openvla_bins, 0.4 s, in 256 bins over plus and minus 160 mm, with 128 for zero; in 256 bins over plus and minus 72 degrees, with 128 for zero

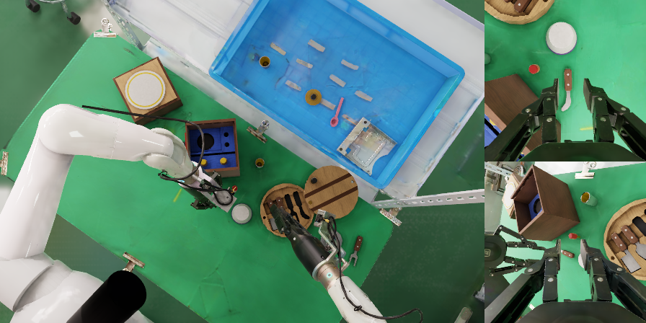R 99 137 1328, -43 -54 72, 70 30 65, 26. L -77 113 1412, 24 34 91, -56 82 -16, 32. Camera 1539, 0 -16 -99

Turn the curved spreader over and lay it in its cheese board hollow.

126 129 116 131 120 134 74 129 134 154 130 127 127 87
